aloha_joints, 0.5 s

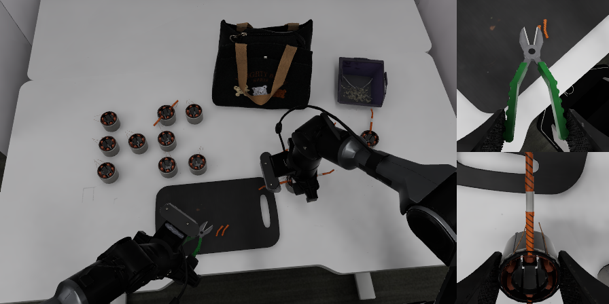R joints 29 112 -74 -2 55 -65, 313 -111 74, 0 0 -100, 99 13 0, 46. L joints -49 65 -29 5 37 -11, 157 149 121, 23 -24 -94, -66 -75 3, 49. Camera -3 56 897, 44 -2 -90, -7 -100 -1
[-0.853, 1.128, -0.501, 0.096, 0.640, -0.190, 0.48, 0.503, 1.962, -1.296, -0.039, 0.961, -1.132, 0.46]

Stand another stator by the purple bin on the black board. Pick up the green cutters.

[-0.945, 1.216, -0.643, 0.098, 0.904, -0.217, 0.46, 0.701, 2.072, -1.464, -0.037, 1.011, -1.349, 0.01]
